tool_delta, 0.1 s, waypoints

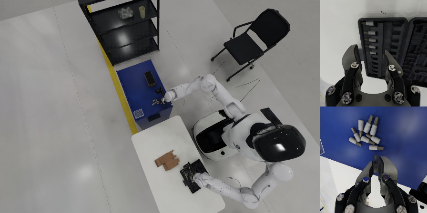R 12 1326 469, -39 92 5, 81 32 49, 10. L 273 1436 -217, -27 96 2, 86 23 45, 42. Camera 1531, 0 95 30, 100 0 0

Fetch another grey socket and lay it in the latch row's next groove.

R446496477525488483490 L556523482501521506502
